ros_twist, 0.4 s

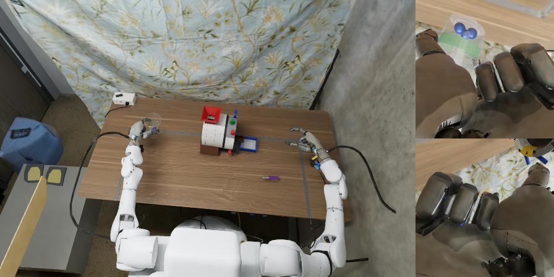R 620 -392 238, 30 81 -50, -94 35 -1, 68, tips -46 -135 236, -42 -217 236, -9 -152 134, 12 -153 130, 32 -157 124. L 715 356 129, 52 -44 -73, 73 68 11, 71, tips -62 130 229, -64 216 229, -23 155 127, -2 156 126, 18 164 119. Camera -106 5 1329, 54 2 -84, 6 -100 1

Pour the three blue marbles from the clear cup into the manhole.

right_twist: {linear: {x: 0.000, y: 0.000, z: 0.000}, angular: {x: 0.00, y: 0.00, z: 0.00}}
right_gripper: {position: 0.070}
right_thumb: {thumb_x: 0.000, thumb_y: 0.000, thumb_z: 0.000}
right_index: {index_x: 0.000, index_y: 0.000, index_z: 0.000}
right_middle: {middle_x: 0.000, middle_y: 0.000, middle_z: 0.000}
right_ring: {ring_x: 0.000, ring_y: 0.000, ring_z: 0.000}
right_little: {little_x: 0.000, little_y: 0.000, little_z: 0.000}
left_twist: {linear: {x: 0.052, y: -0.153, z: 0.104}, angular: {x: 0.11, y: -0.04, z: -0.22}}
left_gripper: {position: 0.070}
left_thumb: {thumb_x: 0.000, thumb_y: 0.000, thumb_z: 0.000}
left_index: {index_x: 0.000, index_y: 0.000, index_z: 0.000}
left_middle: {middle_x: 0.000, middle_y: 0.000, middle_z: 0.000}
left_ring: {ring_x: 0.000, ring_y: 0.000, ring_z: 0.000}
left_little: {little_x: 0.000, little_y: 0.000, little_z: 0.000}
